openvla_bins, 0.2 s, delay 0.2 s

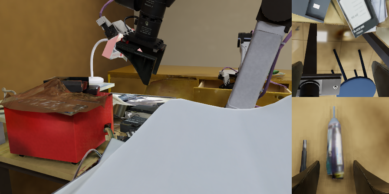R 446 20 1454, -59 30 75, 68 -31 67, 41. L 7 -61 650, -27 85 46, 27 -39 88, 86. Camera 321, 0 -97 -24

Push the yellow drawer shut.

128 108 123 129 131 126 124 128 128 128 128 128 128 255
